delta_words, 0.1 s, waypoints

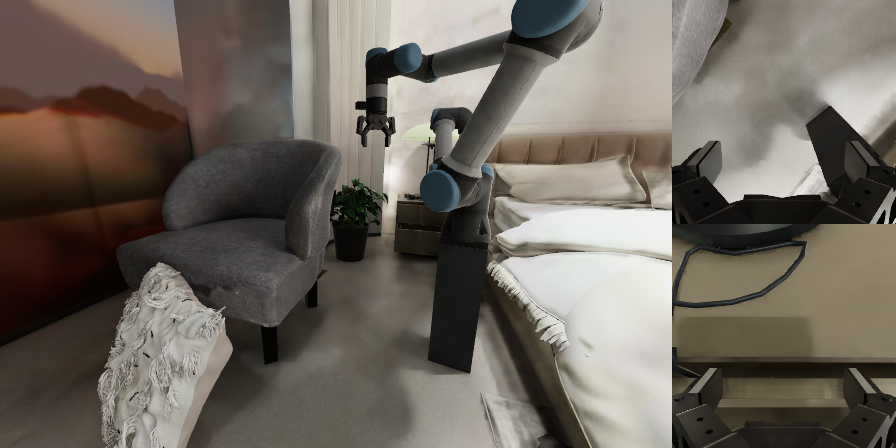R 699 331 1917, 18 82 54, 95 0 -31, 85. L 145 -36 1020, 3 100 -1, 93 -2 37, 85. Camera 664, 0 24 97, 100 0 0

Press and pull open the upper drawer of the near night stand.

R left 1 down 5 near 1 tipaway 0
